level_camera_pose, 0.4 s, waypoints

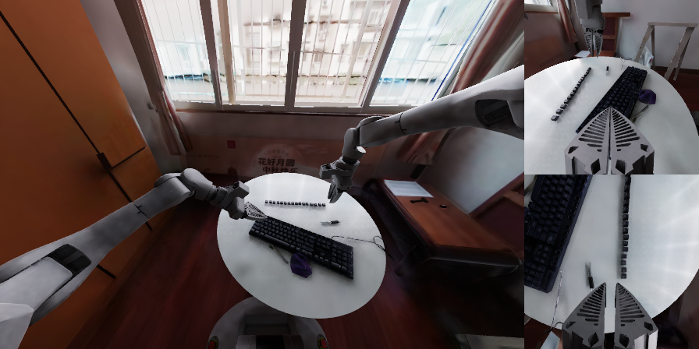R 349 527 536, 1 100 9, 7 -9 99, 21. L 7 522 419, 76 64 8, 10 0 -100, 0. Base. Camera 633, 0 57 82, 100 0 0
R587632384501600509507491599021 L502631355576564508510500400000 B500500500

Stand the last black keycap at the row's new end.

done
